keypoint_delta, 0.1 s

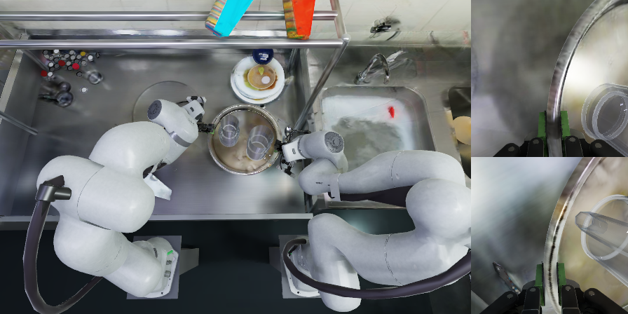R 175 1054 380, -36 90 24, -85 -42 32, 16. L -127 1036 470, 42 89 19, 90 -38 -21, 16. Camera 1140, -1 95 32, 100 1 0

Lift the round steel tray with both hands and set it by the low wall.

R499532508475487512504499500 L502537507479507517506494511
